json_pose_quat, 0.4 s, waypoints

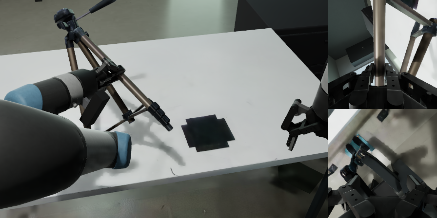R 331 -246 314, 2 1 -100, -67 -74 -2, 85. L 704 96 283, 70 -66 -28, 11 49 -87, 19. Camera -65 107 804, 75 -13 -64, -17 -99 0
{"right": {"position": [0.331, -0.246, 0.314], "rotation": [0.007, -0.932, 0.362, -0.008], "gripper": 0.085}, "left": {"position": [0.704, 0.096, 0.283], "rotation": [0.355, -0.148, 0.786, -0.484], "gripper": 0.019}}

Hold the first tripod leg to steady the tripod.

{"left": {"position": [0.696, 0.137, 0.268], "rotation": [0.444, 0.022, 0.781, -0.439], "gripper": 0.000}}
